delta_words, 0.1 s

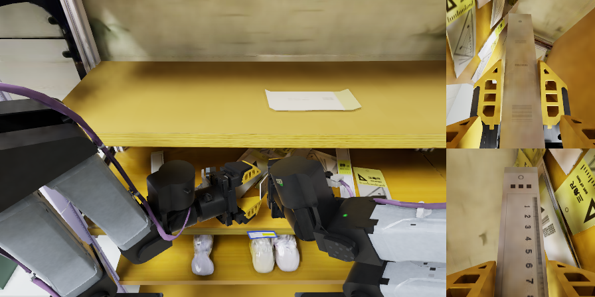R 110 418 397, -11 37 92, 5 93 -37, 34. L 61 405 354, 87 12 48, -9 -92 39, 55. Camera 526, -1 65 76, 100 1 0

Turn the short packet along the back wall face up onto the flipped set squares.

R right 34 down 10 tipnear 1 ccw 2 tipright 9 close 10 L left 14 down 5 away 1 tipaway 6 tipleft 5 open 38
